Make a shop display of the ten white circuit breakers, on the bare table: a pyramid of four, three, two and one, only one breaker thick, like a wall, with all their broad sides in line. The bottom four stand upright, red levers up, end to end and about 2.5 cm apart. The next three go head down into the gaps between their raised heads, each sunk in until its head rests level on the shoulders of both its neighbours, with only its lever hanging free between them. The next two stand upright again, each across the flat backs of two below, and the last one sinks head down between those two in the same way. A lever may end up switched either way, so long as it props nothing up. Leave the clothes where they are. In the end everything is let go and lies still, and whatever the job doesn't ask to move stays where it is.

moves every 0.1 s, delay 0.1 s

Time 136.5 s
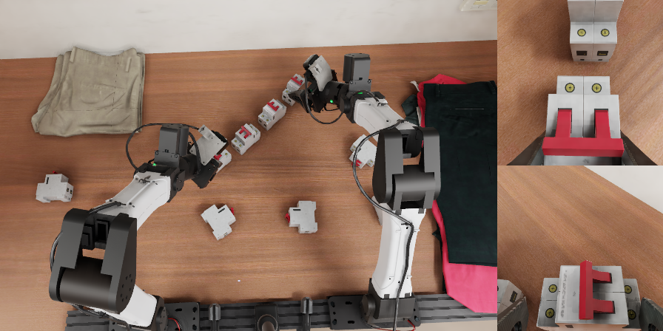C569 R532708390433552552562502578073 L478712335542578546572501431037

R496497511502502499500 L502499496
R495496513503502499500 L502498497
R496496511502502500500 L502498497
R496495509 L502498497
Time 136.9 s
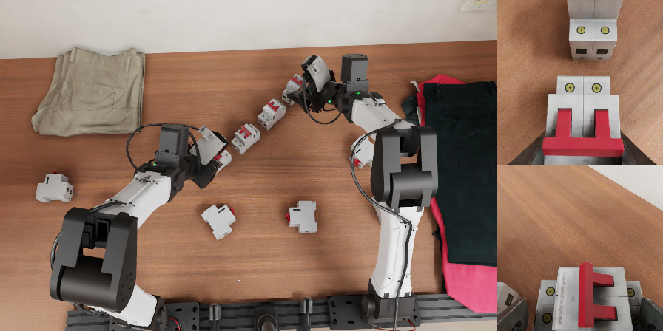C569 R531709391433552552562502578073 L477712335542579545572501431037

R497494508 L502497497
R497494508 L502497497
R497494508 L502497497
R497494508 L502497497
R497494508 L502497497
R498494507 L502497497
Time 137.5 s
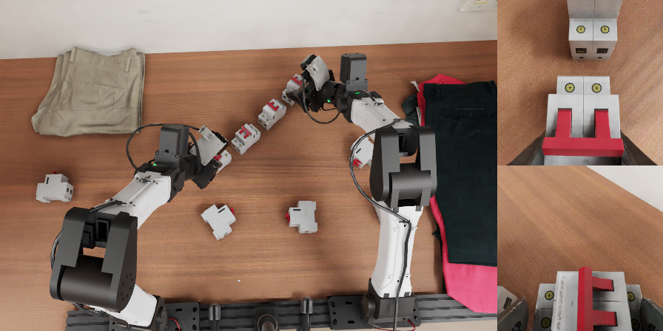C569 R530709391433552553562502578073 L478712335542579545572501431037

R500495505 L502497497
R501495504 L502498498
R501496503 L501497499
R501496503 L500497500
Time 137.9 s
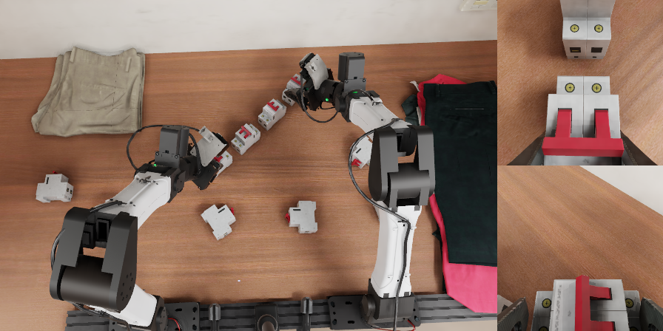C569 R530709392433552553564502577073 L478712334544579544572499430037

R501496502 L500497500
R501496502 L500497500
R501496502 L500496500
R501496502 L500497500
R501496502 L500496501
R501496501 L500497501
R501496501 L500496501
R501497501 L500497500
R501497501 L500497501
R501497501 L500497501
R501497501 L500497501
R501497501 L500497501
R500497501 L499497501
R501497501 L499497501
R501497501 L500497501
R501497501501500500460 L500497500501500500540
